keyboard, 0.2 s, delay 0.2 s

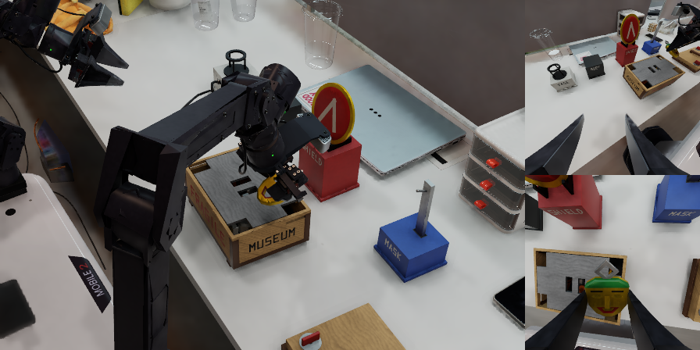R 27 743 824, 22 93 29, 53 14 -84, 52. L -270 690 1080, 85 53 4, 5 -1 -100, 59. Camera 890, 0 66 75, 100 0 0

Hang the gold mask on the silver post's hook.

R> d28 r1 s7 i6 e1 l9 x41
